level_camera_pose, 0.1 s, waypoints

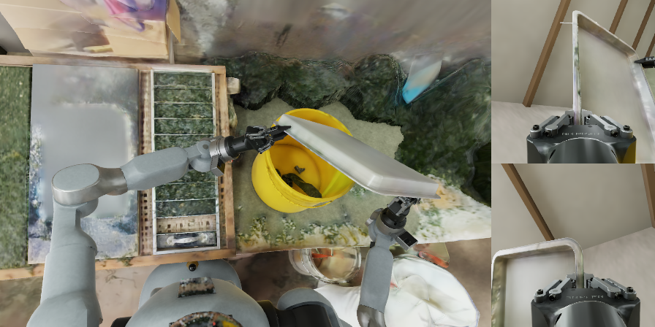R 556 541 194, -27 -91 32, 88 -10 46, 13. L 236 595 341, 73 -68 3, 65 69 -31, 13. Camera 1106, 18 91 36, 98 -19 0
R639635298473409532588490546013 L559649335573432503565569469013

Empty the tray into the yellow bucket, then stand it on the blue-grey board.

R639635298473409531588490547000 L559649335573432504565569469000
